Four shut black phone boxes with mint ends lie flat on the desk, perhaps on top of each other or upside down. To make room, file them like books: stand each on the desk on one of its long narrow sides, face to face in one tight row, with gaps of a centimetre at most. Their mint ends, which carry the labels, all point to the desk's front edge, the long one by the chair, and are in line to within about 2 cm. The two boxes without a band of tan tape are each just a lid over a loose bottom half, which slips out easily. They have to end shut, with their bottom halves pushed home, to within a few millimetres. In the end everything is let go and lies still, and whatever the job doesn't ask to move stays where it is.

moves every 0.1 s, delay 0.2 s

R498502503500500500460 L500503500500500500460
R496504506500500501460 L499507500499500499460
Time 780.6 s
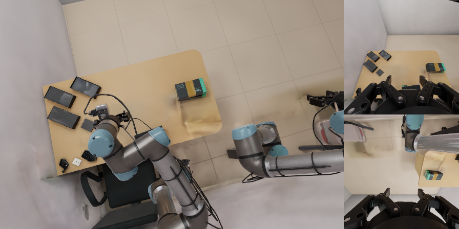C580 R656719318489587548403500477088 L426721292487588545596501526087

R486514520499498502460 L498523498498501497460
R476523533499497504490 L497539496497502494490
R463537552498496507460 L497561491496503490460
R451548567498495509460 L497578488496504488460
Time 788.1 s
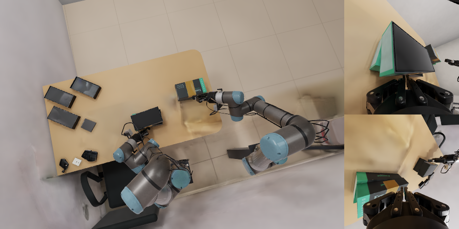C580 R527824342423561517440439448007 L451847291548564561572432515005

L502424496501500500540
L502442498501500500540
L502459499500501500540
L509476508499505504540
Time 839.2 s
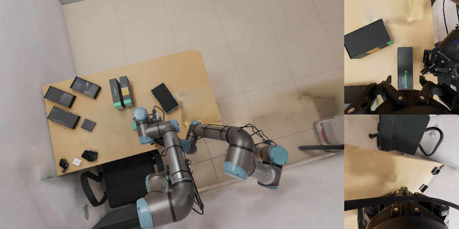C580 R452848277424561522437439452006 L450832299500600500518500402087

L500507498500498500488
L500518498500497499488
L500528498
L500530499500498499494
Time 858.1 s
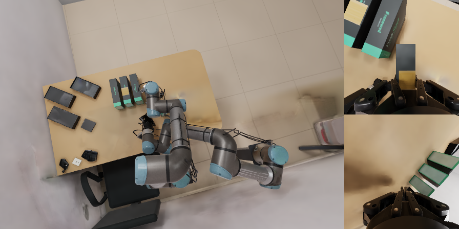C580 R448848318489561578431439538006 L463839337500600500580500560049

L493491545501520500490
R501500502499500501494 L489495555500525500490
R510501507495500506514 L480497557500527500490
R520501512490499511500 L472498557500527500490
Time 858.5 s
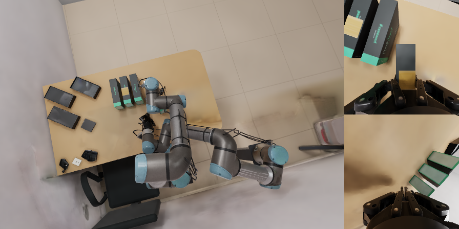C580 R448848318489561578431439538006 L462836345500600500587499550049

R536502523481499520500 L461499551500522500490
R548502532473499527505 L453499546500517500490
R555503542466500532495 L453502536500511500490
R558503548461501535486 L455504529500506500490
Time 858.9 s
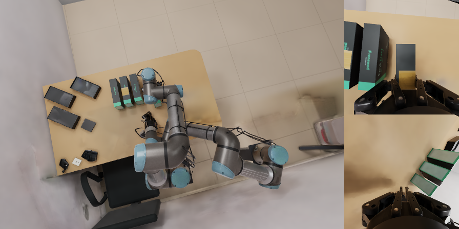C580 R454849322482568571437436544021 L455836358500600500595499531049

R553503556456502535540 L466506520500503500490
R547503561453502534540 L476508513
R535504569450503531540 L486506508
R525504575449503529540 L493504504
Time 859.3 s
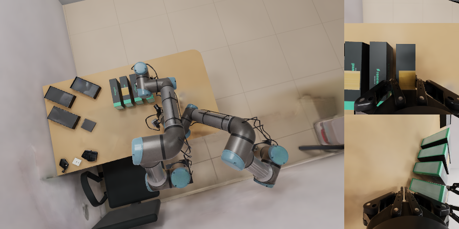C580 R467850334461579547456439566007 L446837365500600500597500526049

R513505582447503525540 L496502503
R504505588446503522540 L498500502
R497506584450503518540
R494506579454502514540
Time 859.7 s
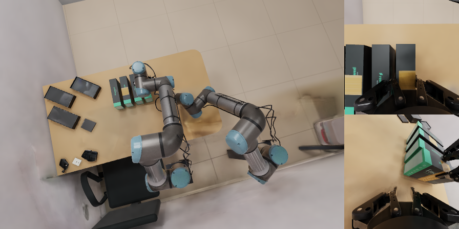C580 R473852352442580513470463588047 L444838366501600500597500526049

R494504561465502510534
R496503545475501506521
R498502528484501504507
R499502516491500502500
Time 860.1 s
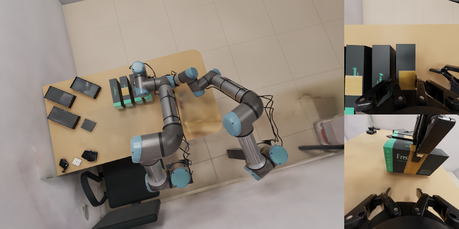C580 R471853369433573487474493596086 L444838366500600500597499526049

R499502508495500501500
R500502504
R500502502
R500502501
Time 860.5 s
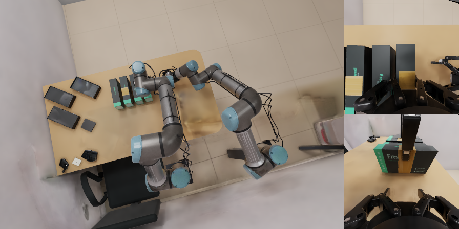C580 R471853373432571482474499597088 L444838366500600500597499526049

R500502501
hold
hold
hold
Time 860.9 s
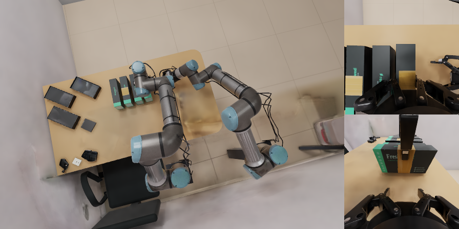C580 R471854373432570481474500597088 L444838366500600500597499526049

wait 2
L501503500
L501505500
L500507500
L500507500
L500507500500500500514
L500505500500500500508
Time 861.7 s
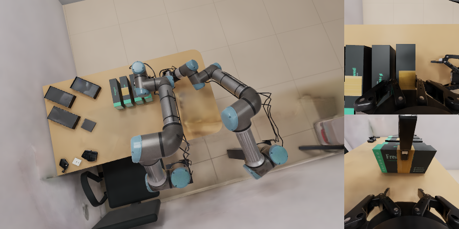C580 R471854373432571482474500597088 L444839366500600500597499526049

L500504500500500500508
L500503500500500500508
L500497501500500500508
L500492500
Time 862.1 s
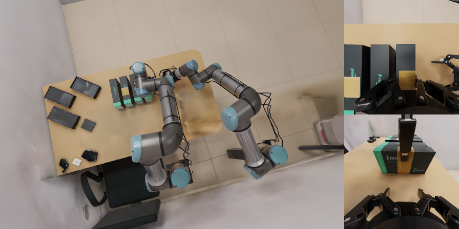C580 R471854373432571482474500597088 L444840366500600500597499526060

R496500498 L499477499
R492501497 L499463499
R475506492 L494457493501500500530
R459511488 L489456487501500500530
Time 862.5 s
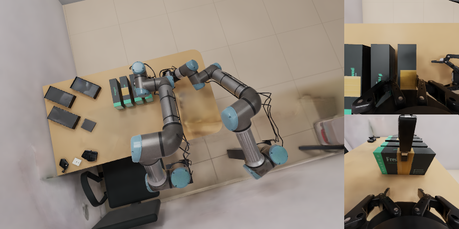C580 R471854373432571482474500597088 L444838366501600500597500526057

R449516485 L481458478501500500530
R443518483 L475459470501500500530
R451515485 L471460464501500500523
R460512488 L468461460500500500508
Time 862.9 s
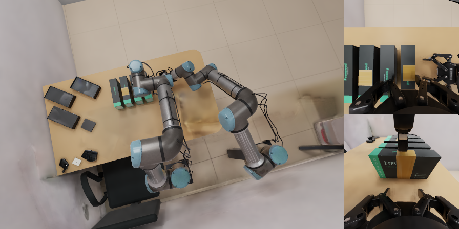C580 R461856371431570482474500597088 L441828362501600500597499526079

R466508490 L468463459
R470505491 L469464460
R471504491 L474470466
R471503491 L479476472
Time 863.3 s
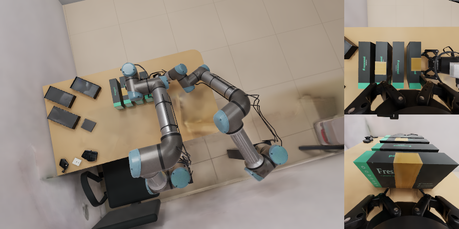C580 R451858368431570482474500597088 L433818353501600500597499526087

R470503491 L486483481
R470503491 L491489488
R470503491 L495494494
R470503491 L497496497
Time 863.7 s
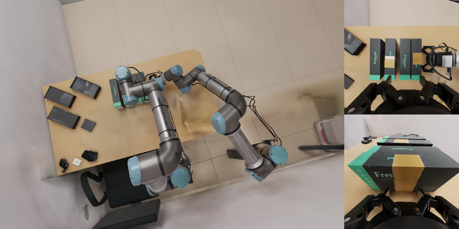C580 R444858366431570482474500597088 L428813347501600500597499526087

R470503491 L498498498
R471503491 L499498499
R475503492
R480503493
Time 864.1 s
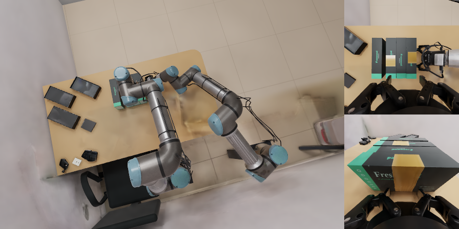C580 R437858364431570482474500597088 L428812346501600500597499526087

R487503495
R493503497
R506502501
R519501504
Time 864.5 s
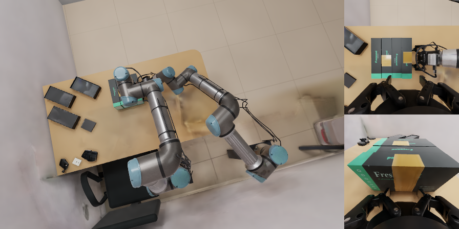C580 R433858363431570482474500597088 L428812346501600500597499526087

R533489509
R545474514
R542457513
R535445511
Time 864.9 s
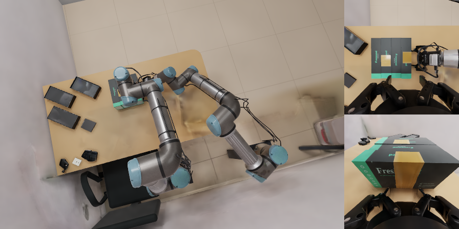C580 R438857364432571481474500597088 L428812346501600500597499526087

R524450507
R515458504
R508472502
R504484501
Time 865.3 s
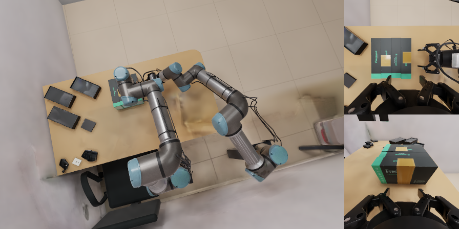C580 R446845366432571482474500597088 L428812346501600500597499526087

R502491501
R501496501
R501498501
hold
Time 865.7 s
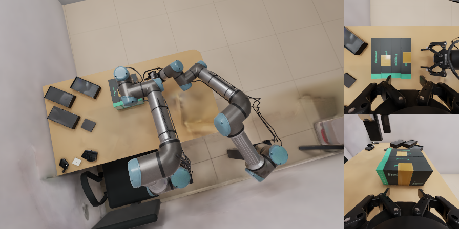C580 R446841366432571482474500597088 L428812346501600500597499526087

hold
hold
hold
hold
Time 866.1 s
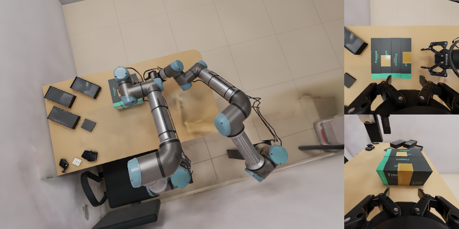C580 R447841366432571482474500597088 L428812346501600500597499526087

hold
hold
hold
hold
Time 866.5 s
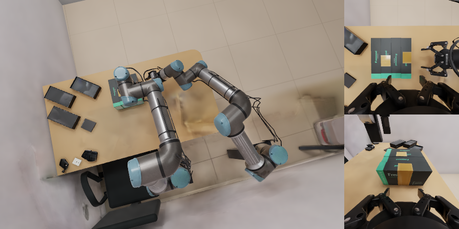C580 R447841367432571482474500597088 L428812346501600500597499526087

hold
hold
hold
hold
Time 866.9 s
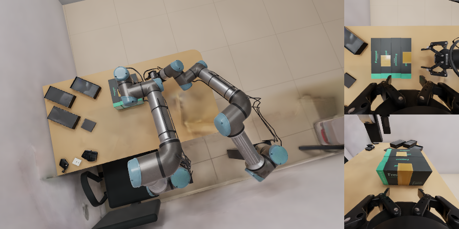C580 R447841367432571482474500597088 L428812346501600500597499526087

done
